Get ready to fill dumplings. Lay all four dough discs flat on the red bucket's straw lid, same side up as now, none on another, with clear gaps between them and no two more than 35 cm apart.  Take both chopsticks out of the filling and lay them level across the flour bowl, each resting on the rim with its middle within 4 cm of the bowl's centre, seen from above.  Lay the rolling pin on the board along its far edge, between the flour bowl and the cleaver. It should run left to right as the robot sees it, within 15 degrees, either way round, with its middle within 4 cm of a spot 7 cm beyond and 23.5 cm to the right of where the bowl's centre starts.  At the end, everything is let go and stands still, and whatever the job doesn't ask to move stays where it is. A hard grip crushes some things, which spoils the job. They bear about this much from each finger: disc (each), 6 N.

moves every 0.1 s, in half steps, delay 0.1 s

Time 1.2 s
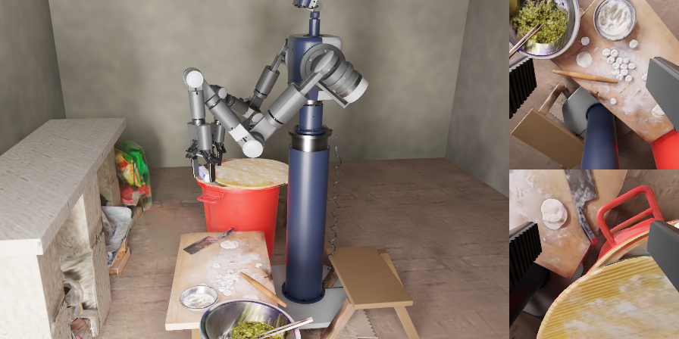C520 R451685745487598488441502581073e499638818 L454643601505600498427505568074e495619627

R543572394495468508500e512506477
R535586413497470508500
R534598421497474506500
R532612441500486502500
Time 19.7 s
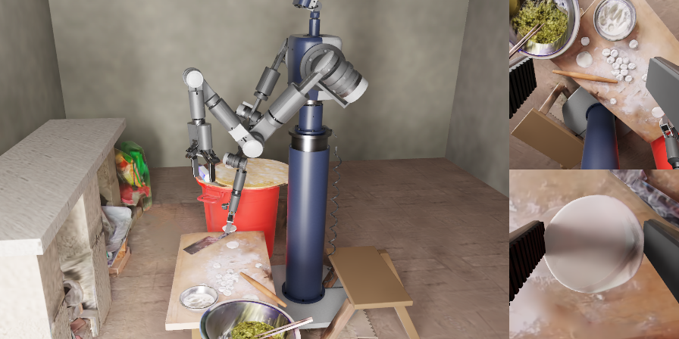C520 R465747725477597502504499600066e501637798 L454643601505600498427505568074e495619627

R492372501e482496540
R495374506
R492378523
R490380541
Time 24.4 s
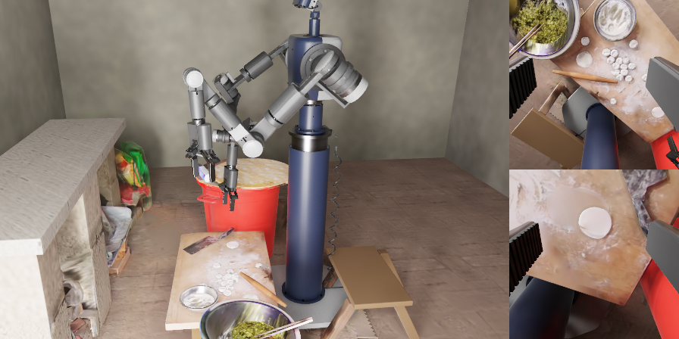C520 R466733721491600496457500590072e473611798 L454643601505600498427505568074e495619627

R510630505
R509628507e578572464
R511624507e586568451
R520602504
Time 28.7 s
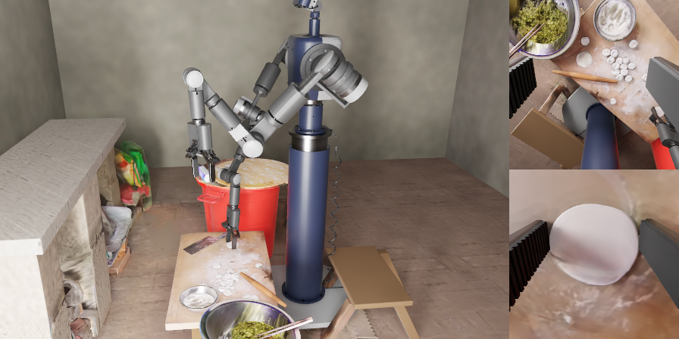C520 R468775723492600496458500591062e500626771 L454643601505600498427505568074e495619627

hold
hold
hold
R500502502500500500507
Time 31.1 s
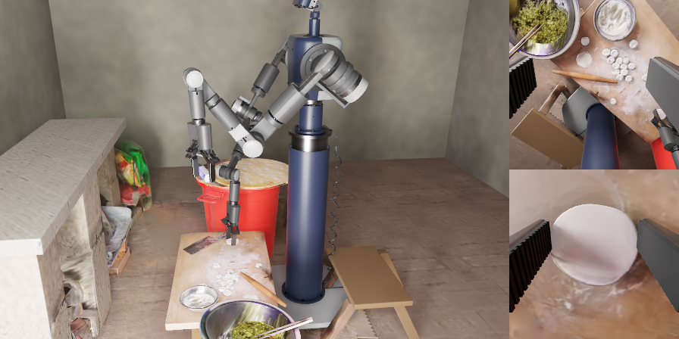C520 R468770724492600496458500591061e496630783 L454643601505600498427505568074e495619627

hold
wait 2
R500478500
R500458500
R496432502
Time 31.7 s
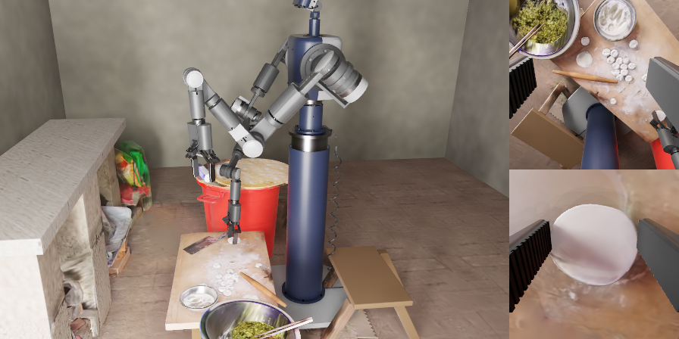C520 R470766724493600496459500591061e493629788 L454643601505600498427505568074e495619627

R494412503
R490400503
R490394503e468484555
R492392501e473484547
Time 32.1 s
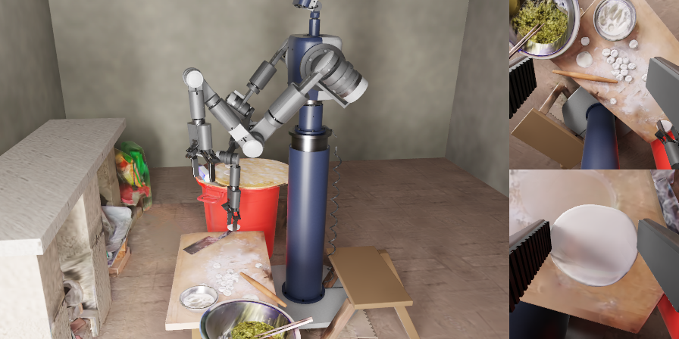C520 R469746724492600497458499591061e485625799 L454643601505600498427505568074e495619627

R496394498
R491392505
R491392511
R491398525
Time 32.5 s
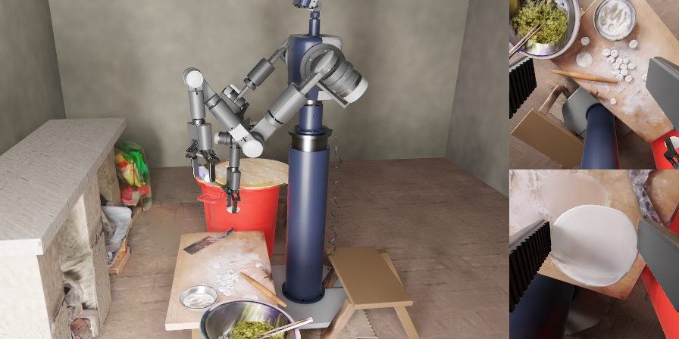C520 R470723725493600497458500591061e479620808 L454643601505600498427505568074e495619627

R492400537e477474552
R492414559e483478569
R494426574
R490450594
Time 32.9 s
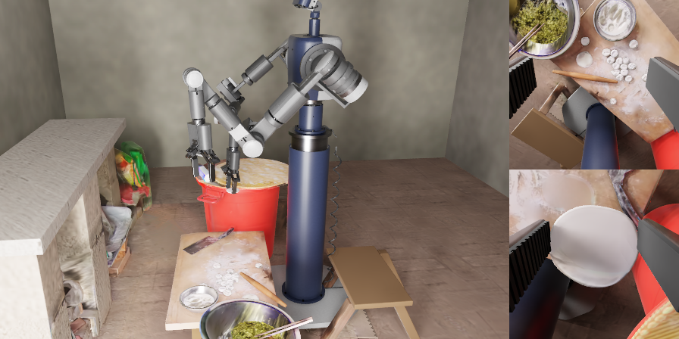C520 R469704736493600496458501591061e474614821 L454643601505600498427505568074e495619627

R491468606
R492484612
R492496614
R494500616
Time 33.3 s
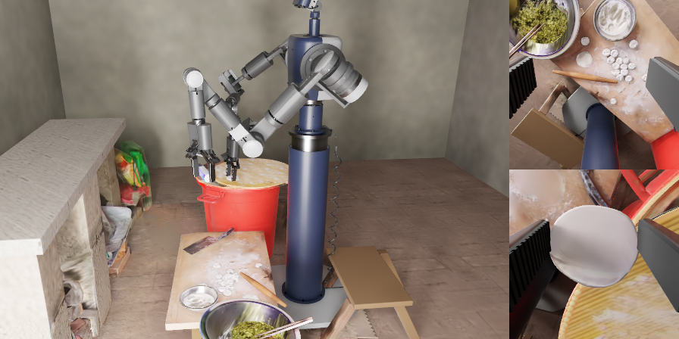C520 R468700758492600495459501591061e475607842 L454643601505600498427505568074e495619627

R494500618
R495514604
R496528594
R498540556
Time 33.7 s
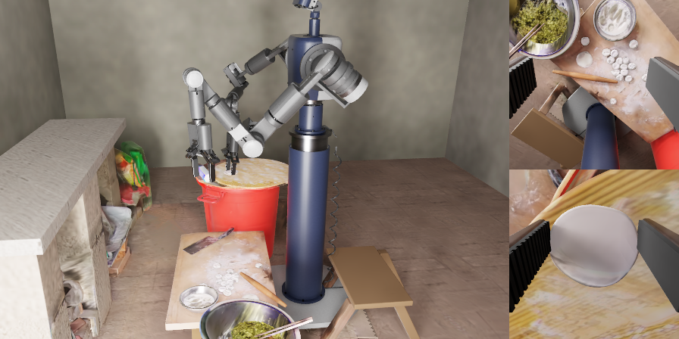C520 R467702778491600495458501591060e480602859 L454643601505600498427505568074e495619627

R501550530
R503540510
R504528504
R502514502e492494497
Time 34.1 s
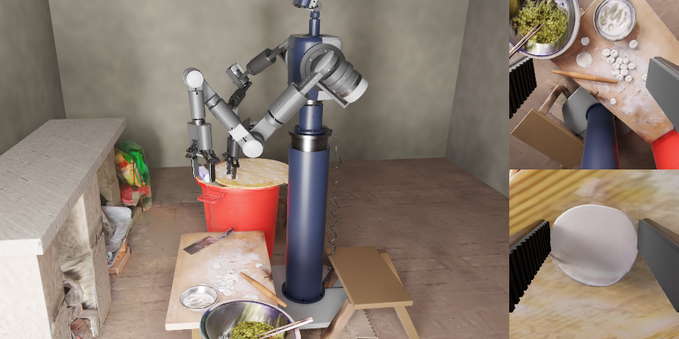C520 R467710782491600496459500591060e483603863 L454643601505600498427505568074e495619627

R502504500e490490497
hold
hold
hold
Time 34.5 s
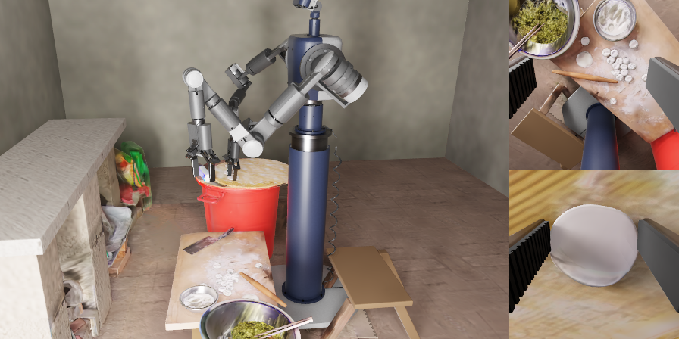C520 R468711782492600496458500591060e483602863 L454643601505600498427505568074e496620627

hold
R500500500500500500514 L513520493500504500500
R500498500500500500514 L524540486500508500500
R500472500500500500512 L540570478500512498500
R500446500500500500505 L555592472502516498500
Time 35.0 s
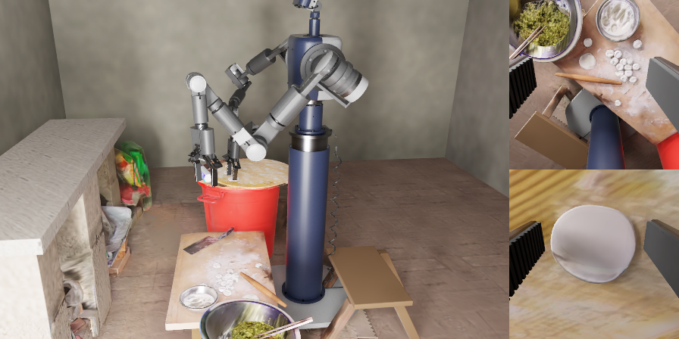C520 R468709782492600496458500591072e482599864 L458651598505600498431505572074e502625627

R492414515e483440524 L566604467502518496500
R485390531e470394533 L568604463500518498500
R466392561 L572604461500520498500
R453402586 L570606483506518497500e548516579
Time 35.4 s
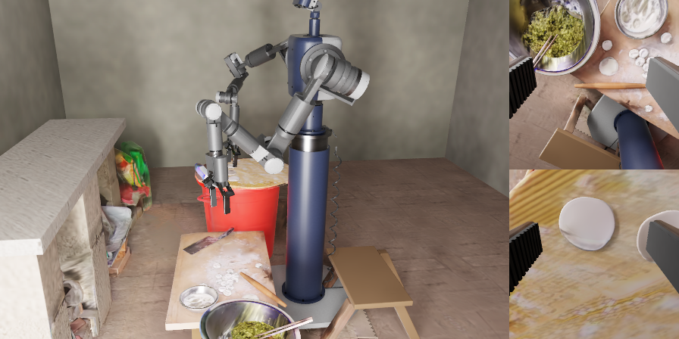C520 R467689787494600495458502591072e479582870 L471672589504600497445505583074e516636631

R447406601e520330560 L571602479506518497500e554522544
R449412603e555380568 L573600471504518496500e561530514
R459430584 L574598465504518496500
R469446565 L579598460502520496500
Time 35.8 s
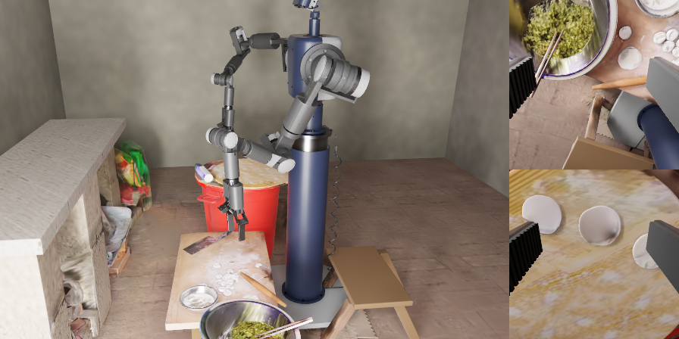C520 R459672806492600496457501590072e483557881 L485693583505600500458502591074e528640639

R485472533 L583594456500520496500
R493492509 L585594458500522496500
L587590455502524496500e608536451
Re494480495 L589588453502524496500e612530443
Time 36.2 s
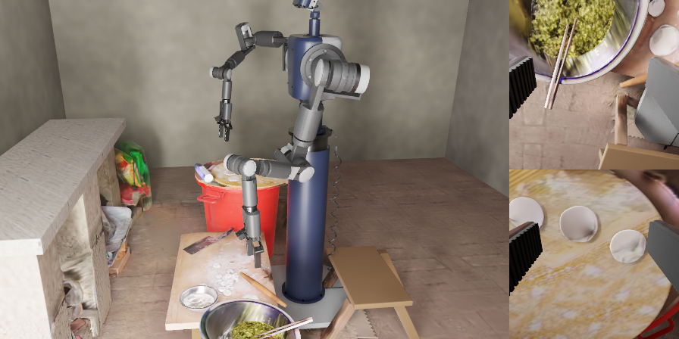C520 R457669811492600496458500591072e488553885 L500713575505600501474500597074e546647634

Re493478493 L594586445498524496500
L591586451500524496500
L585590458502522496500
L577592460502522496500
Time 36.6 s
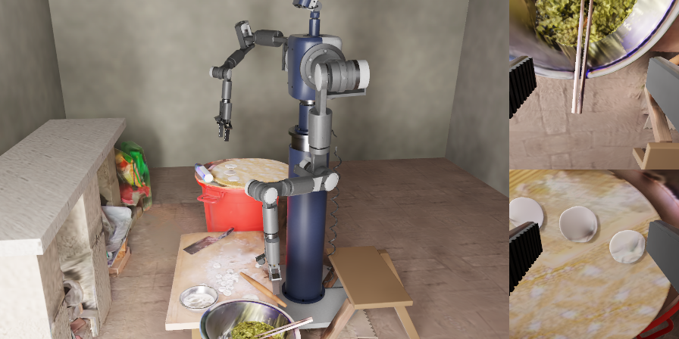C520 R456668811491600496458500591072e488550884 L516732565506600501493500600074e564651625

L551582477500512496500
Re493478491 L527568489
Re493480493 L512536497e514500485
L504508500e511500487
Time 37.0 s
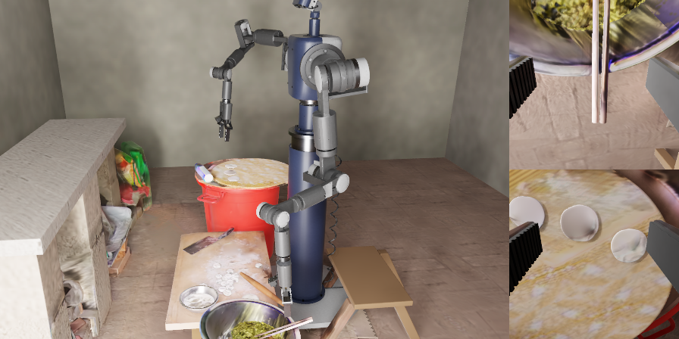C520 R457669811492600496458500591072e487549884 L524746562508600501498499600074e571651621

hold
hold
hold
hold
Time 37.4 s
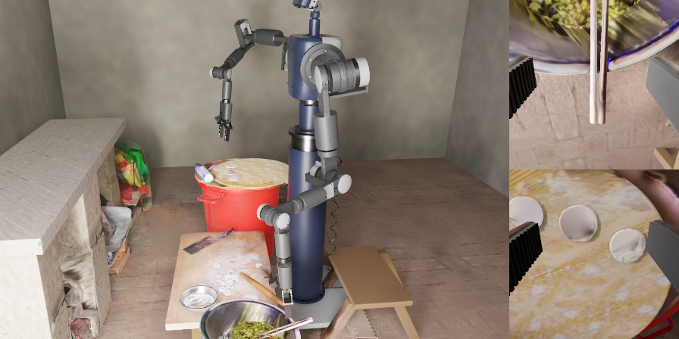C520 R457669811492600496458500591072e487549884 L524746562508600501498499600074e572651620

hold
hold
hold
L496520504500500500460
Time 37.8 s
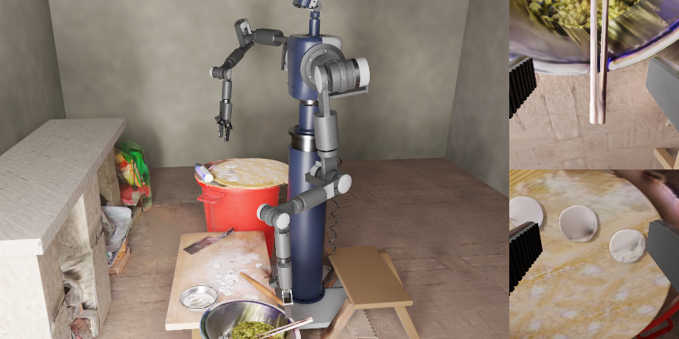C520 R457669811492600496458500591072e487548884 L524746562508600501498499600074e572651620

L487538505500502500460
L485552509502502500467
L483560508500502500487
L491552507
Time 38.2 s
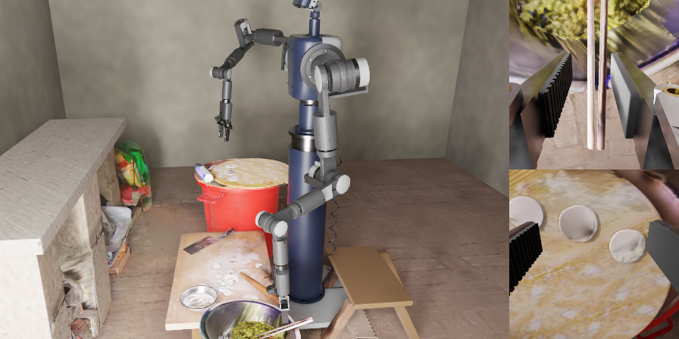C520 R457669811492600496458500591072e487548884 L521757563507600501499499600028e570651618

L495542508e498500480
L498538502e500500476
L502536498
L502520498500502498477
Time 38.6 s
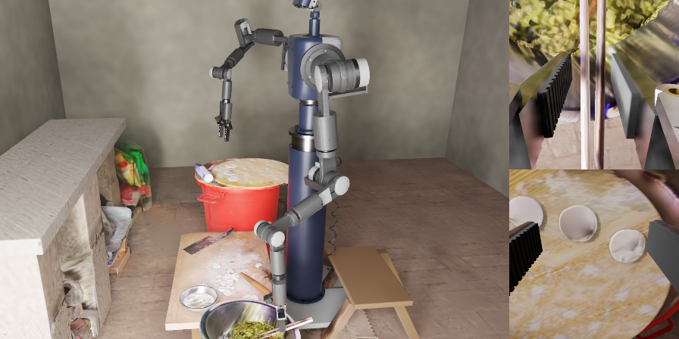C520 R457669811492600496458500591072e487548884 L520765563508600500500500600029e569651616

L502504500502500498477
L498500500500500500486
hold
hold
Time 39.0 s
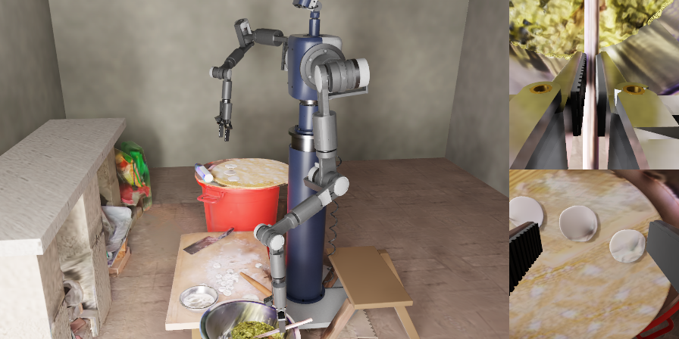C520 R457669811492600496458500591072e487548884 L520766564508600501500499600007e569651615

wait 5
L500478500
L500458500500498502500
L496432500499496510500
L496410502499494514500
